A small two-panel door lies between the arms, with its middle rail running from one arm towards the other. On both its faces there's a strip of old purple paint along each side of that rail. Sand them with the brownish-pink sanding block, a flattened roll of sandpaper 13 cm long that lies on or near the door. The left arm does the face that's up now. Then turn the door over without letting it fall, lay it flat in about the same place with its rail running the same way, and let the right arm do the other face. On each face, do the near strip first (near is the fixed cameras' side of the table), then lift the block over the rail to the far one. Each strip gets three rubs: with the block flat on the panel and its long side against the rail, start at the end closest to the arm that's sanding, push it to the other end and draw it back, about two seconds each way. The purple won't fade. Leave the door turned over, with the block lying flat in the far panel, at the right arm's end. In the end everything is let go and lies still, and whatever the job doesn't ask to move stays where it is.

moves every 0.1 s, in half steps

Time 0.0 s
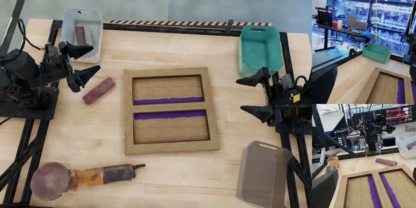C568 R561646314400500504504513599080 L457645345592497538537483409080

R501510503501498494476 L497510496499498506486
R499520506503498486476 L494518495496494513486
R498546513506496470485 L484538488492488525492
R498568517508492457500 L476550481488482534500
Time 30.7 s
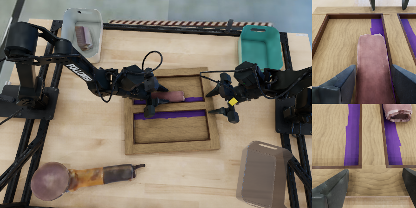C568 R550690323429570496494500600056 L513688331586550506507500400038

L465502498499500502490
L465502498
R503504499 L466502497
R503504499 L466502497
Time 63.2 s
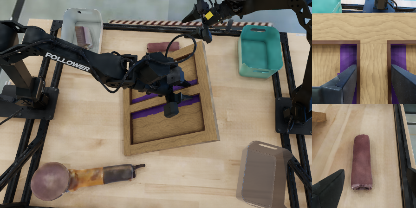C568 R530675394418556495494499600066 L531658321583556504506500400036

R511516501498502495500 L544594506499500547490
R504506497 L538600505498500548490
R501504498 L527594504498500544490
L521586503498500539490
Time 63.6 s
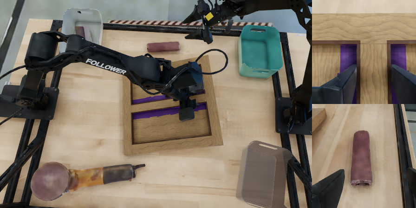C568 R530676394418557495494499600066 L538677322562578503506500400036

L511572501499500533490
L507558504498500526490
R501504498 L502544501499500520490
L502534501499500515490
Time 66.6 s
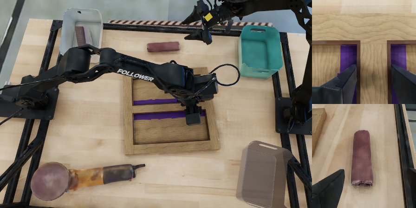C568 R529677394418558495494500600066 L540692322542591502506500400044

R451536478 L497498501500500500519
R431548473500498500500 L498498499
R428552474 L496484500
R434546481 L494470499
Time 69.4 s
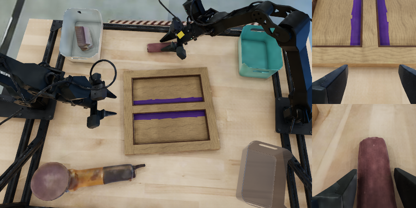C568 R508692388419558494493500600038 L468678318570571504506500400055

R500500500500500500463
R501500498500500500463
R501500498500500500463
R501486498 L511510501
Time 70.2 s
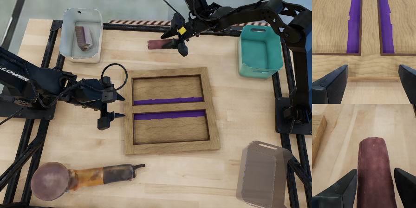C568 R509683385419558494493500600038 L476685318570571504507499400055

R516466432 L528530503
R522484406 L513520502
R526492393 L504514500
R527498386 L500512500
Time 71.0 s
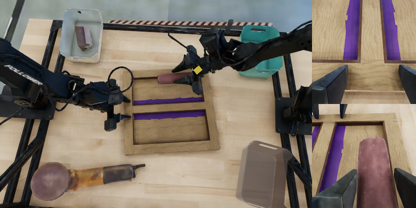C568 R519679342419559494493500600038 L479690318571570504507499400055

R528496384 L496506500
R526500388 L496506500
R526504393 L496508500
R521512412 L496506500
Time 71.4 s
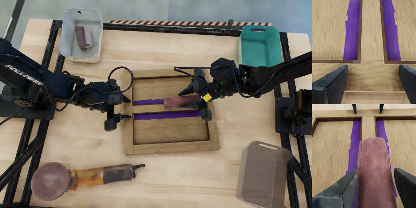C568 R524680320420559494492500600038 L479690318571570505507499400055

R518520424 L496506500
R510518452 L496506500
R507516472 L496506500
R502506492 L495508502
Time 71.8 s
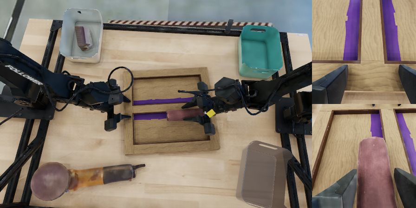C568 R526683311419559494493500600038 L479690318572570505507499400055

L495506502
L496506500
L496506500
L496506500
L497506501
L496506500
L496506500
L496506500
L496506500
L493508501
L495506502
L493508501
L496506500
L495506502
L496506500
L496506500
L496506500
R501504498 L495506502
R500508500 L496506500
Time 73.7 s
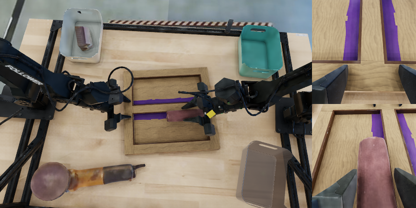C568 R526684311419558494493500600038 L479690318571570505507499400055

R501510498 L496506500
R503512499 L496506500
R502512501500502500490 L496506500
R502512501 L496504500
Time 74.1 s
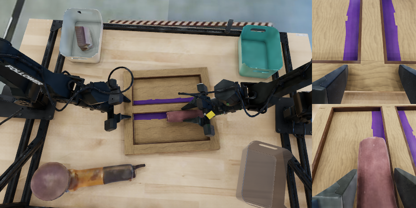C568 R526686311419558495493500600038 L479690318571570505507499400055

R503512499 L496506500
R501510498 L496508500
R501510498 L496506500
R500510500 L496504500
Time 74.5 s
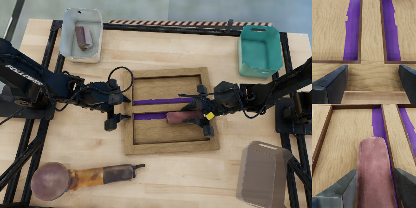C568 R526687311419558495493500600038 L479690318571570505507499400055

R502512501 L496506500
R502510501 L495506502
R502510501 L496506500
R502510501 L496506500
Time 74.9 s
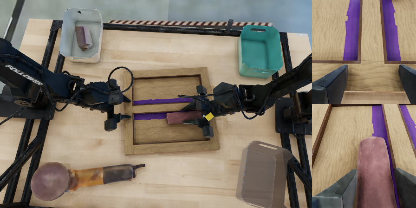C568 R526689311419558495493500600038 L479690318572570505507499400055

R502510501 L496506500
R500500500 L496506500
L496506500
L496506500
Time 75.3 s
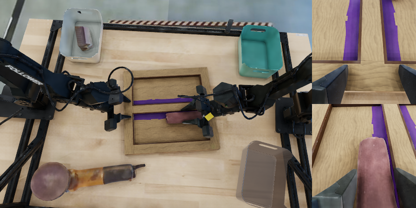C568 R526689311419558495493500600038 L479690318571570505507499400055

L496506500
L496506500
R505500503499500502490 L496506500
R512498504499500506490 L496506500
R510502503 L495506502
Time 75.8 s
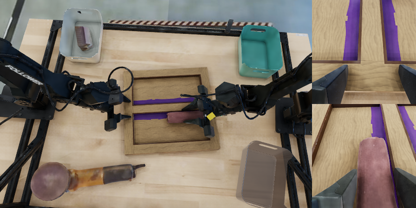C568 R527688311417556495493500600038 L479690318571570505507499400055

R504500502500500504490 L496506500
R494502499 L496506500
R487502500 L495506502
R476502499 L495506502
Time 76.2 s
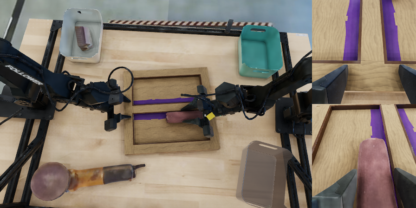C568 R526689311417555495493500600038 L479690318571570505507499400055

R471502499499500502490 L494508499
R466498497 L496506500
R469502496 L495506502
R468500497 L496506500
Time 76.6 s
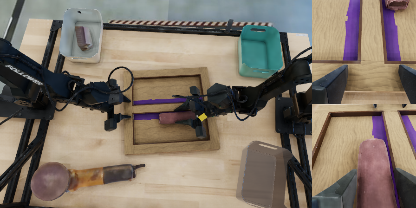C568 R519689310416554494493500600038 L479690318572570505507499400055

R467500499 L496506500
R467500499501500503490 L495508502
R467498499 L497504501
R467500499 L496506500
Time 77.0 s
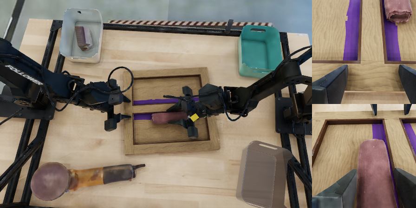C568 R513689310415553494493500600038 L479690318571570505507499400055

R467500499 L496506500
R467500499499500502490 L496506500
R468500497 L495506502
R468500497 L496506500
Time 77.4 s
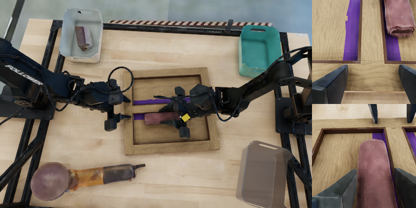C568 R506689310415552494493500600038 L479690318571570505507499400055

R467500499 L495508502
R466498501501500503490 L496506500
R468500497 L493506501
R475502497 L496504500
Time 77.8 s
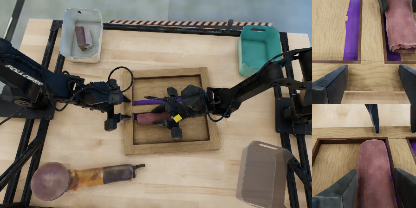C568 R500689309415552494493500600038 L479690318571570505507499400055

R479502498 L496508500
R495500502499500502490 L496506500
R513502502 L496504500
R528504503 L496504500
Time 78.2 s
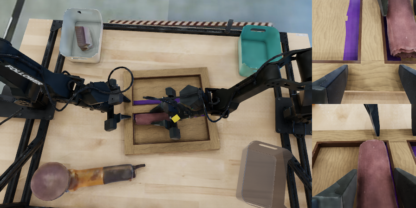C568 R499689309414551494493500600038 L479690318572570505507499400055

R531502504 L497506501
R535502502 L497504501
R535504502 L496504500
R533502501 L496504500
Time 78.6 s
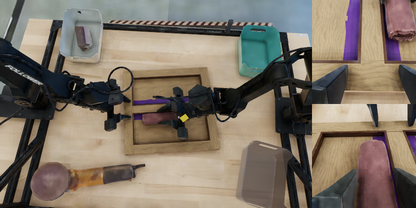C568 R506689310414551494493500600038 L479690318572570505507500400055

R534502503 L496506500
R536504504 L497506501
R534502503
R535502502 L497504501
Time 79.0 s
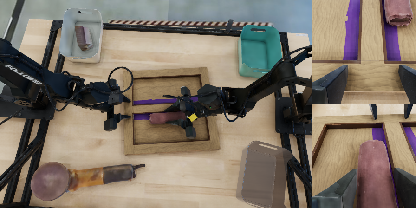C568 R512689310414551494493500600038 L479690318572570505507500400055

R534502503 L496504500
R535502502 L496504500
R534502503 L498504499
R534502503 L496506500
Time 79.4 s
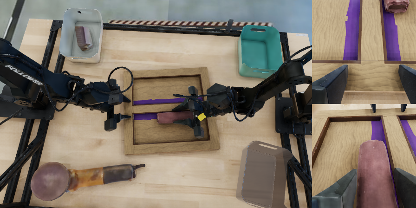C568 R519689311414550494493500600038 L479690318572570505507500400055

R533502501 L496504500
R535502502502500501490 L496506500
R536502504 L496506500
R531504504499500502490 L497504501
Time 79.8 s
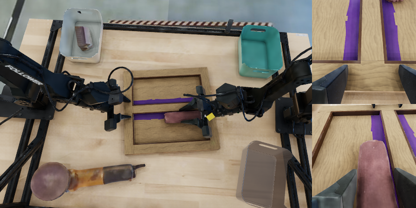C568 R525689311413549494493500600038 L479690318572570505507500400055

R521498502 L497504501
R513500500 L496504500
R504500500 L496504500
L496506500
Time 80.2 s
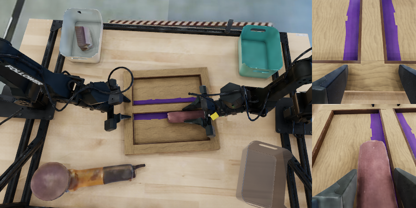C568 R528689311413549494493500600038 L479690318572570505507500400055

L497506501
L496504500
L496504500
L496504500
L496504500
L496506500
L497504501
L496506500
L496506500
L496504500
R492500498 L496504500
R485502499 L496506500
R471498499 L497504501
R468500497501500503490 L496504500
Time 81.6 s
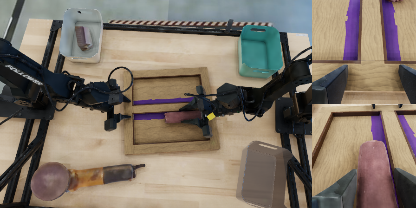C568 R524689311413549494493500600038 L479690318572570505507500400055

R465498498 L496506500
R466500497 L496506500
R466498497 L496504500
R465498498499500502490 L497504501
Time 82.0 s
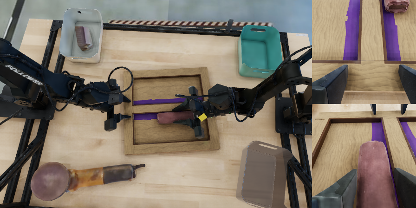C568 R517689311412548494493500600038 L479690318572570505507500400055

R465498498 L497504501
R466498497 L497504501
R465498498501500503490 L496506500
R465500498 L496506500
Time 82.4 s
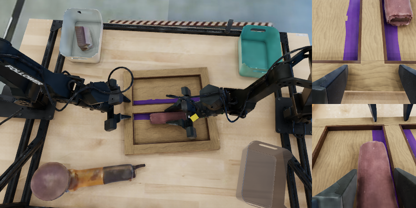C568 R511689310412547494493500600038 L479690318572570505507500400055

R465498498 L496506500
R465498498 L496504500
R466498497499500502490 L496504500
R465498498 L497504501
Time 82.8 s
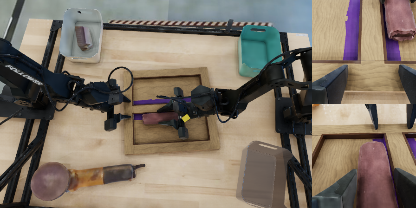C568 R504689310412546494493500600038 L479690318572570505507500400055

R465500498501500503490 L496504500
R464498500 L497504501
R472500497 L497504501
R479500498499500502490 L497504501
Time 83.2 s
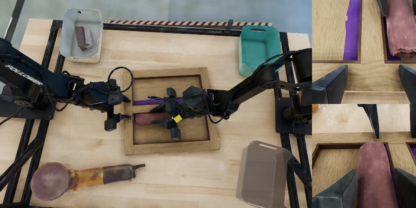C568 R498689309411545494493500600038 L479690318572570505507500400055

R496500500 L496504500
R511504501 L496506500
R523502503 L496506500
R530502502 L497504501
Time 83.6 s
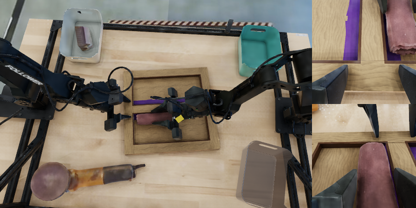C568 R500689310411544494493500600038 L479690318572570505507500400055

R535504502 L496506500
R534502503 L496506500
R532502503 L497504501
R532502503 L496504500
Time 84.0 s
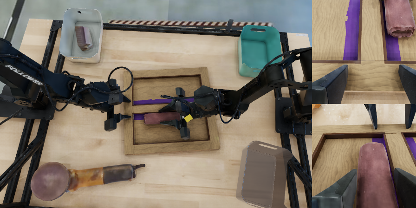C568 R507689310411544494493500600038 L479690318572570505507500400055

R534502503 L496504500
R534500503 L496506500
R532502503 L496506500
R532502503 L497506501
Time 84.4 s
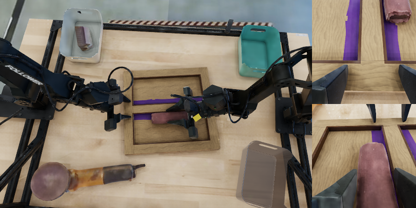C568 R514689310411544494493500600038 L479690318572570505507500400055

R534502503 L496506500
R535504502 L495504502
R535504502 L496504500
R533500501 L496506500
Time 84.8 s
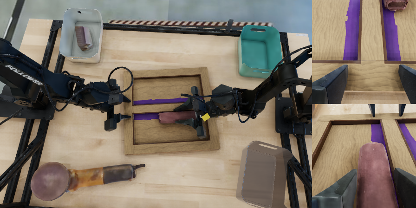C568 R520689311410544494493500600038 L479690318572570505507500400055

R534502503500500500490 L497506501
R534502503501500503490 L497504501
R528500503 L496504500
R521502502 L496506500
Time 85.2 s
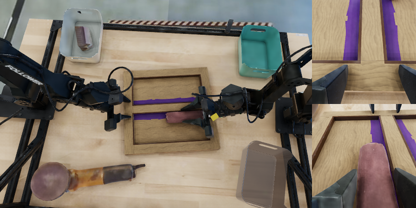C568 R526688311410543494493500600038 L479690318572570505507500400055

R511500501 L496506500
R504502500 L496504500
L496504500
L498504499
L496506500
L497504501
L496506500
L496506500
L497504501
L496504500
L496506500
R491498500 L497504501
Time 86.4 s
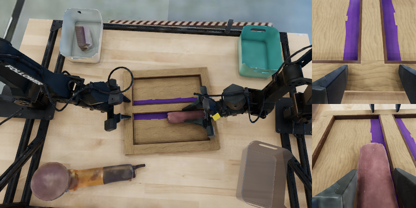C568 R527688311410543494493500600038 L479690318572570505507500400055

R485498499499500502490 L497504501
R474498498 L496506500
R470500498 L496504500
R467500499 L496506500
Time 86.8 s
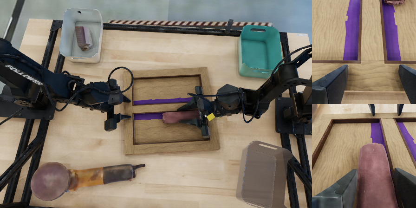C568 R522688311410542494493499600038 L479690318571570505507500400055

R468500497499500502490 L497504501
R466498497 L496504500
R465500498 L496506500
R467498499 L496506500
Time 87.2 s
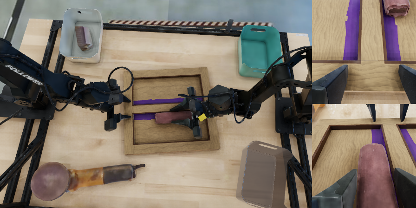C568 R515688311409542494493500600038 L479690318571570505507500400055

R468500497499500502490 L496506500
R467498499 L496506498
R468500497 L496506500
R466498497 L496506500
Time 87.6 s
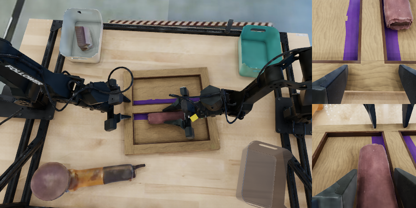C568 R509688310409541494493500600038 L479690318572570505507500400055

R466498497501500503490 L497504501
R465498498 L496506500
R467502499 L495506502
R467500499499500502490 L496506500
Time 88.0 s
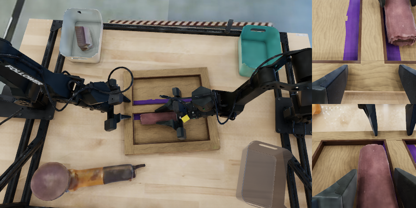C568 R502688310408540494493499600038 L479690318572570505507500400055

R467498499 L495506502
R474500498 L497504501
R479498498 L496506500
R496500500 L497504501
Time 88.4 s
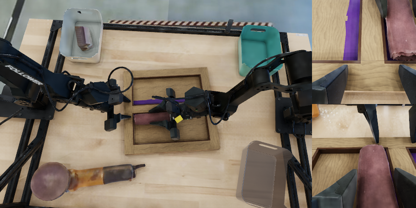C568 R497688309408539494493499600038 L479690318572570505507500400055

R512502504499502502490 L497504501
R525502503 L496506500
R530500502 L496504500
R535500502 L498504499
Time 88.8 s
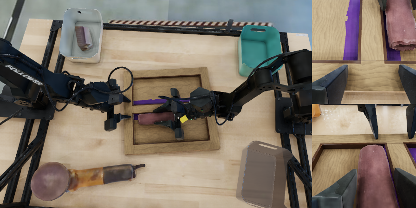C568 R502688310408538494493499600038 L479690318572570505507500400055

R534502503 L496504498
R534504503
R535504502 L497504501
R537504502 L497504501
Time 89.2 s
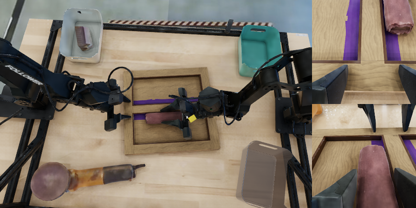C568 R508688310408538494494500600038 L479690318572570505507500400055

R534502503 L498504499
R534502503 L496506500
R535502502 L496504500
R536502504 L496504500
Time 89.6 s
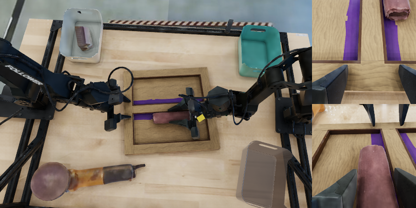C568 R515688311408538494494500600038 L479690318571570505507500400055

R534502503 L496506500
R534502503 L497506501
R537502502 L496506500
R537502502 L497504501
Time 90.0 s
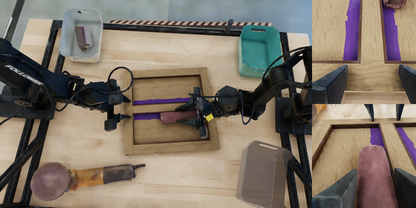C568 R522688311407537494494500600038 L479690318572570505507500400055

R534502503 L496506500
R528504503 L496504498
R524504501 L496504500
R513500500 L496506500
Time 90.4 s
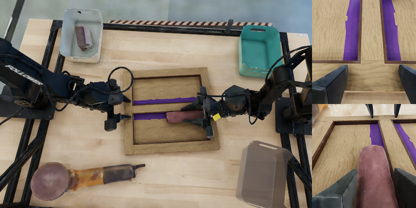C568 R527688311407537494494500600038 L479690318572570505507500400055

R506502501 L497504501
L496504500
L496506500
L496506500
L497504501
L496506500
L496504500
L496504500
R500486500 L496506500
R500472500 L496506500
